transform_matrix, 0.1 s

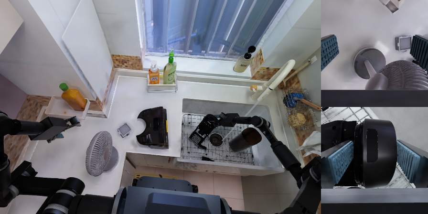R 615 -318 -107, 33 45 -83, 80 -59 0, 54. L 302 489 311, 31 -1 -95, 61 -76 21, 84. Camera 73 53 1082, 45 3 -89, 9 -100 1
right matrix: 0.492 0.804 0.334 0.615 0.666 -0.595 0.451 -0.318 0.561 0.000 -0.828 -0.107; gripper: 0.054
left matrix: 0.730 0.610 0.309 0.302 0.644 -0.765 -0.011 0.489 0.229 0.207 -0.951 0.311; gripper: 0.084

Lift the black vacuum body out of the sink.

right matrix: 0.492 0.805 0.333 0.614 0.666 -0.594 0.451 -0.317 0.560 0.000 -0.828 -0.097; gripper: 0.013
left matrix: 0.730 0.610 0.308 0.302 0.644 -0.765 -0.011 0.489 0.228 0.206 -0.951 0.311
